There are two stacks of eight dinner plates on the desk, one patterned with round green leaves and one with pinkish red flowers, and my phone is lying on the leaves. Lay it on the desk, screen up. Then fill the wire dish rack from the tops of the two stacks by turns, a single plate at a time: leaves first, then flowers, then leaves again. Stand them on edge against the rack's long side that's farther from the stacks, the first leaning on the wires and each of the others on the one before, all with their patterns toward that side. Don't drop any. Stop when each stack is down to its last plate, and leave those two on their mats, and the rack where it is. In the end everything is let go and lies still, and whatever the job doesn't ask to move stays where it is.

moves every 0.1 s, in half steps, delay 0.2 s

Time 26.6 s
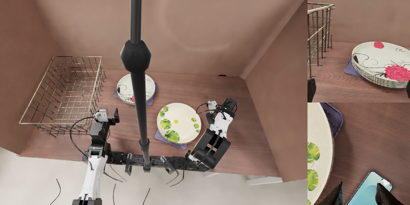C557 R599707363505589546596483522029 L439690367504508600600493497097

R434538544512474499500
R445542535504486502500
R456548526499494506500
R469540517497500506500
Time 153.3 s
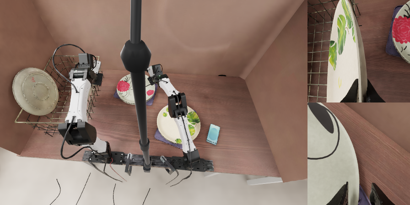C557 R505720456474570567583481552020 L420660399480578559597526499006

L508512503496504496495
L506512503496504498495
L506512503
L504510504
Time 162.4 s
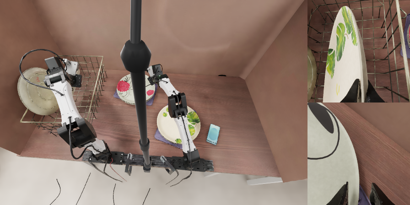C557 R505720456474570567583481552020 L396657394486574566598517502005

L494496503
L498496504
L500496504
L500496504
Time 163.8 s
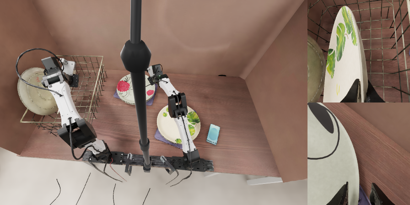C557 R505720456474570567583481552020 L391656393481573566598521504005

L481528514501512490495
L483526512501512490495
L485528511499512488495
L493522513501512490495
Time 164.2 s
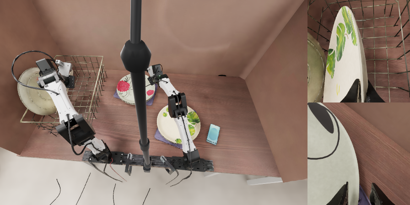C557 R505720456474570567583481552020 L386659394484574566598519503005

L499520510501510490495
L501520508501508490495
L501520508501506492495
L501526508499506490495
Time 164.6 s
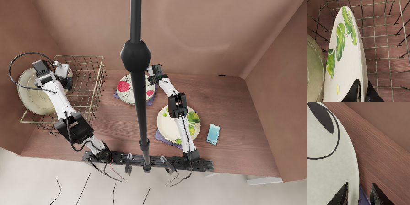C557 R505720456474570567583481552020 L383661394488574566599517500005

L501530508499506490495
L503534506499506490495
L505532506497504490495
L508532501495504490495
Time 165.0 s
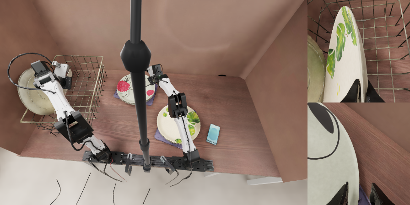C557 R505720456474570567583481552020 L382661395488573567599516500005

L502534502495504490514
L498532500495504490500
L500534500495504488505
L504536500493502487495
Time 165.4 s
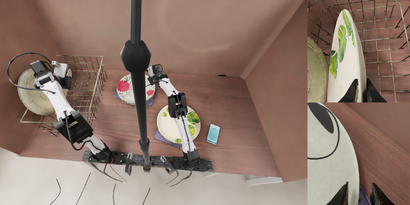C557 R505720456474570567583481552020 L381661395488572569598517499013

L504536502493502487500
L504536502493500487500
L504536502493500487500
L504536500493500487500
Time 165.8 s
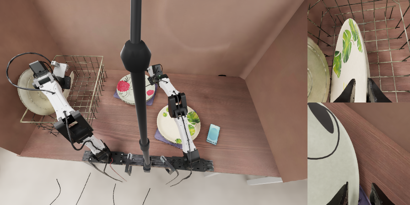C557 R505720456474570567583481552020 L381661395489571569598518498014

L502534500491500489500
L500528498493498493500
L498518496496498496500
L498510496
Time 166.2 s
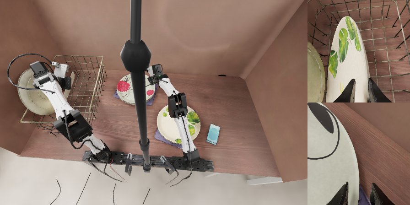C557 R505720456474570567583481552020 L382663396493573568599514496014

L498510496
L500510496
L500510496
L500506496
hold
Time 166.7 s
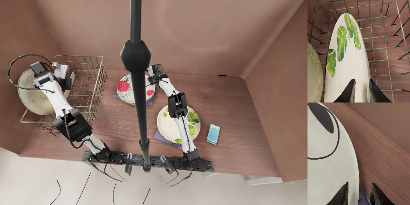C557 R505720456474570567583481552020 L382665396493574567599512496014

hold
hold
hold
hold
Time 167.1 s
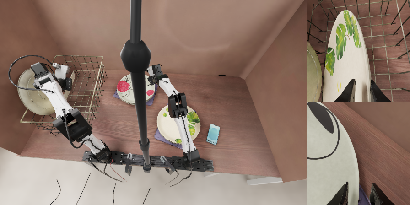C557 R505720456474570567583481552020 L382665396494574567599512496014

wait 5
L484490497495500514500
L469482495489500529500
L455470496486500541510
L448460501484502548510
L446460507484504548513
L447460509484506546508
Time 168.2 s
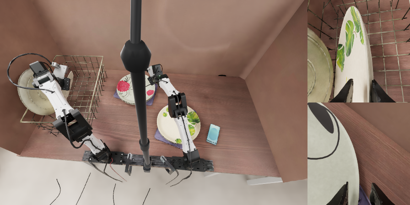C557 R505720456474570567583481552020 L377663394483575564597523499020

L447460511482508546511
L445458513482510546508
L441458515482510546512
L441458515482510546508
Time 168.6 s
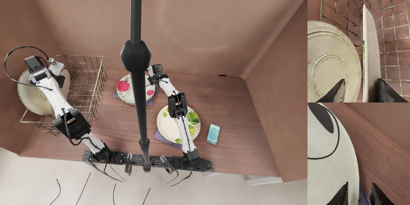C557 R505720456474570567583481552020 L367657394466573559590544497036

L437458514482508546511
L433456514484508546508
L431458516484508544511
L429460514484506542508
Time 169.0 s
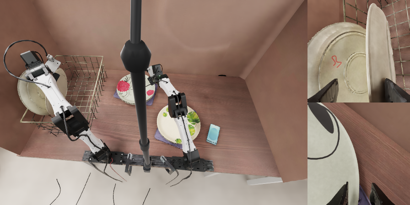C557 R505720456474570567583481552020 L358651395451568554578562492051

L429466512485504539511
L431470512485504539507
L437478510485506535506
L441484511485506533500
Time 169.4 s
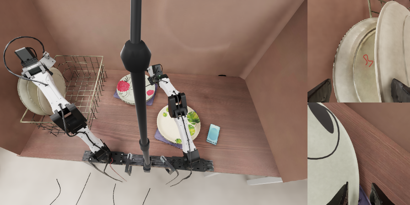C557 R505720456474570567583481552020 L347645396438559551563577488065

L447492511485506530500
L455500512484506526500
L471512511485504515500
L475524512485504509500
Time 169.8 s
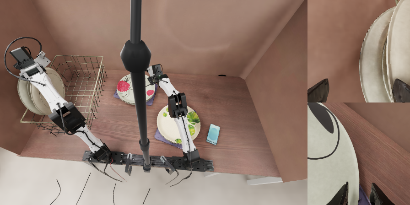C557 R505720456474570567583481552020 L337640397428548550548587485069

L475530514487504507500
L475532514487504507500
L477534512486504505500
L479534514488506503500
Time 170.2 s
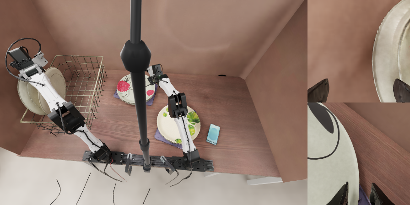C557 R505720456474570567583481552020 L333639396424544548541590483069

L481532514488506503500
L483536516490506501500
L485536517490506499500
L489534517492504497500
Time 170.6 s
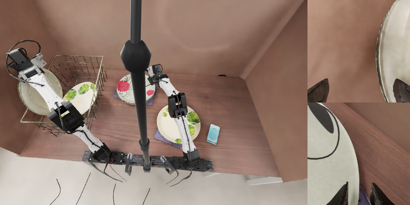C557 R505720456474570567583481552020 L330640396422542547537591481069

L493530517492504497500
L497524516494506499500
L497520514494506499500
L499520514494506499500
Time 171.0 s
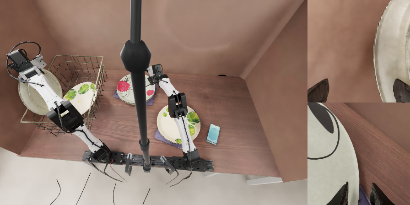C557 R505720456474570567583481552020 L328642396422543546537590480069

L499520514496506498500
L499518514496504498500
L501514512
L501510510
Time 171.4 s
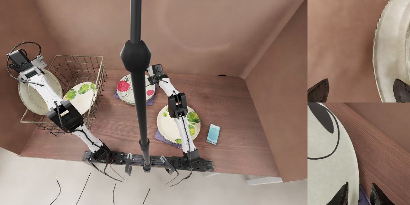C557 R505720456474570567583481552020 L328642396422543546537590478069

L505500508
L504496504
L502496502
L502496500
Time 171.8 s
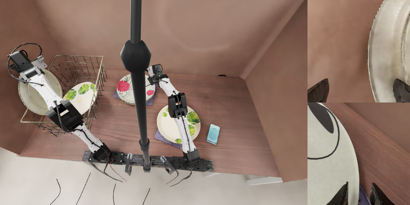C557 R505720456474570567583481552020 L327645397423544545538590477069

L502496500
L502496500
L502496500
hold
L502496500
L502496500
L502496500
L502496500
L513496493
L527494486
L557496469499504494500
L584480456503508492500
L602480453504516482500
L609492458505524469500
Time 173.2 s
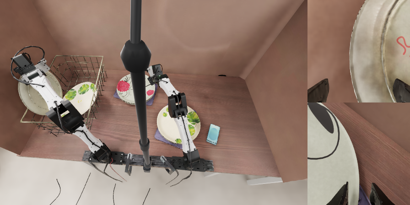C557 R505720456474570567583481552020 L331650395425549544541587473069

L610510468505528461496
L606526472504530457500
L606532472504530455495
L604528469504530455500
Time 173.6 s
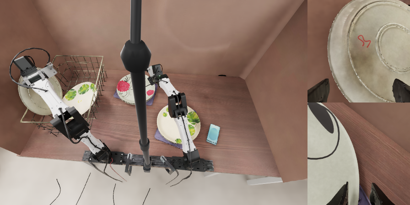C557 R505720456474570567583481552020 L347651387439562550551579465067

L603522465506528455500
L605520466506530455500
L605522466506532455495
L606524468506534457495
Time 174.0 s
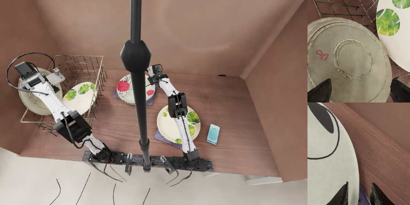C557 R505720456474570567583481552020 L363659381464576554565562455063

L606526470504534457500
L606526470504534457500
L596530473506534457495
L586536476506532457495
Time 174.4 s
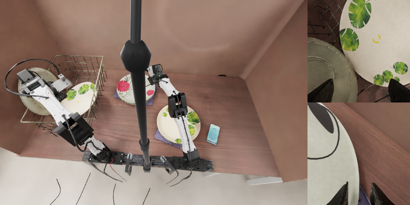C557 R505720456474570567583481552020 L379666375492584554571542444059

L573544483508532459495
L561552490508532459500
L544556498507528461500
L532562503505526461500
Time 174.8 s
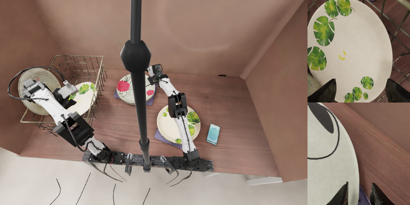C557 R505720456474570567583481552020 L391674370519584551570525433053

L524556504505522467500
L520546502505518471500
L516530503506514477500
L514522501504510480500
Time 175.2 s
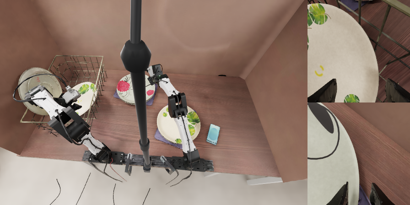C557 R505720456474570567583481552020 L395685370540579547564512424052

L510512501505506486500
L508506499505502488500
L508502499505500490500
L506502499503498490500
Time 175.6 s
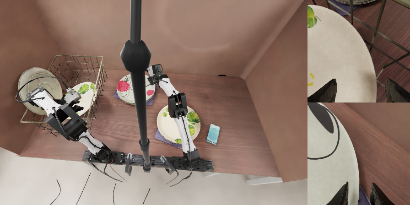C557 R505720456474570567583481552020 L397688370547576544560509421052

L506502499503498492500
L506502499501498492500
L504500500501500492500
hold
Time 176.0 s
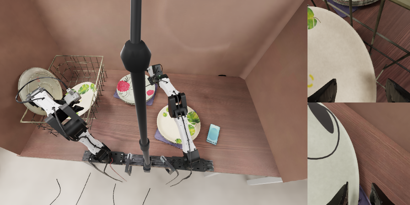C557 R505720456474570567583481552020 L397688370548575545561509421052

hold
hold
hold
hold
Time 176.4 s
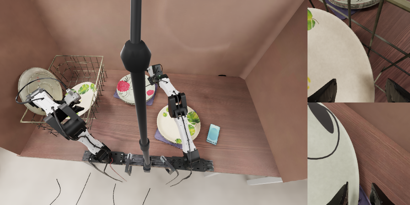C557 R505720456474570567583481552020 L398689370551573545561507421052

L494512503505500508504
L488528505509502513500
L488538505514502517511
L490536501514502517509
L496528500511502515508
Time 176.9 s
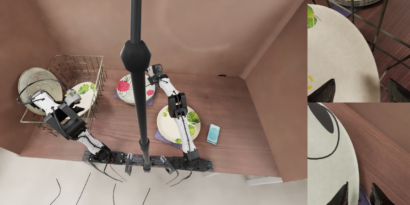C557 R505720456474570567583481552020 L396692371548574547560511421058

L500520500511502513500
L504518502509502509500
L508516501505502508500
L508516503505500506500
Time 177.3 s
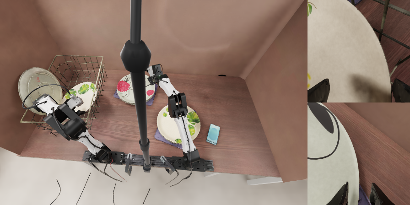C557 R505720456474570567583481552020 L394700372545574550559518421067

L508516503503500506500
L510508503
L510504505
L511504507
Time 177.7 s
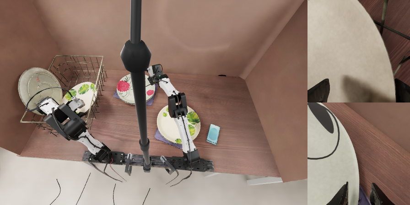C557 R505720456474570567583481552020 L394704372544574551558520421067

L513506507
L515506509
L517508511
L517508511
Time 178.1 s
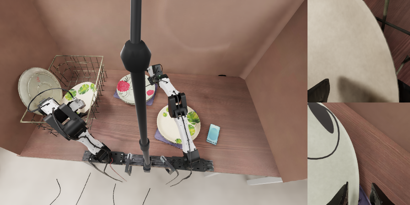C557 R505720456474570567583481552020 L394706372543574552558521422067

L515504507
L512498505
L510496505
L510496505
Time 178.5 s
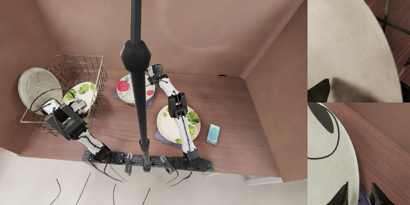C557 R505720456474570567583481552020 L395708373543574552558521422067

L510496505
L510496505
L508496503
L504494502
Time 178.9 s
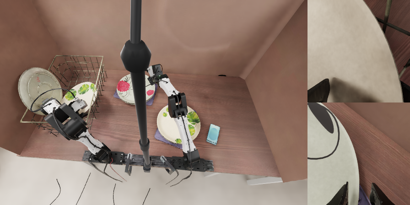C557 R505720456474570567583481552020 L396708373543574552558521421067

L502494500
hold
hold
hold
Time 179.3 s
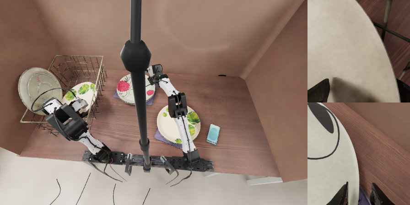C557 R505720456474570567583481552020 L397708374543574552558521422067

hold
L500504498500502500495
L502504498500502500495
L502504498500502500490
L502504498500502500490
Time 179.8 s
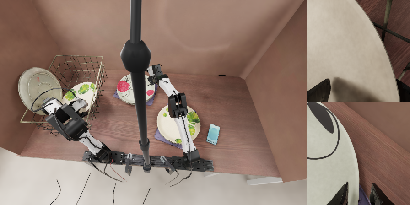C557 R505720456474570567583481552020 L397707374543574552558522422064

L500502498500502500490
L500502498500502500490
L500502498500500500491
L500504498500500500494
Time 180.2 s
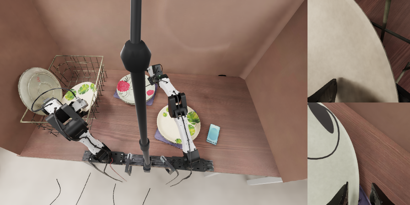C557 R505720456474570567583481552020 L397708374543574552558522422050

L502504498
L502504498
L502504498
L502504498
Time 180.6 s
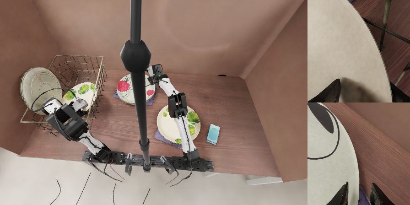C557 R505720456474570567583481552020 L397707374542574552558522422044

L500498498498500500495
L498494496498500500495
L496486496500500500495
L496482496500500500490
L492474499500500502490
L484464505505500506490
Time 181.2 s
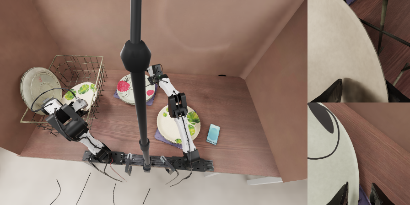C557 R505720456474570567583481552020 L398707373544574552558521421038

L481454510509498509490
L477446512511496513490
L477440514513496513490
L475438516515496513490
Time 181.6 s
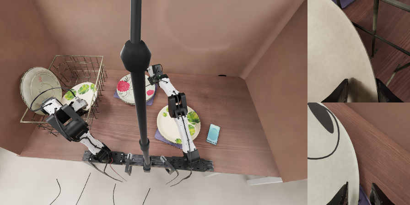C557 R505720456474570567583481552020 L399705372544574551558519421027

L476436518515496511490
L474432518517496511490
L474430522517496513491
L476432522517496511492
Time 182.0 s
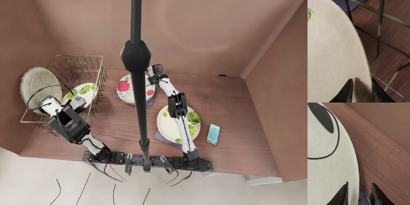C557 R505720456474570567583481552020 L397699372541574554559524423017

L476432522515494509493
L476434522515494507494
L478442520512494505495
L478442520510492505495
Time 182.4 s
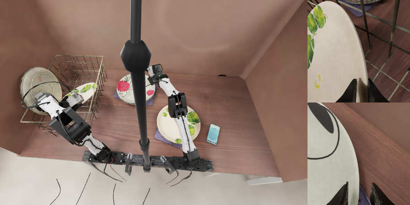C557 R505720456474570567583481552020 L395691375537572559557533425010

L480446520510492505495
L480448518511492507495
L482452518509494507495
L483456516507494505505
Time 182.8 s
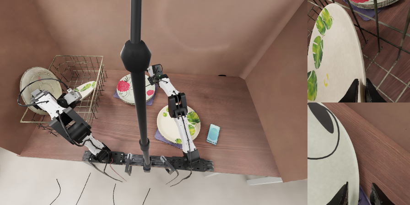C557 R505720456474570567583481552020 L393686377535569563558537427007

L489460511502494504500
L493460509500494502500
L495454509502494502500
L497450508502494500505
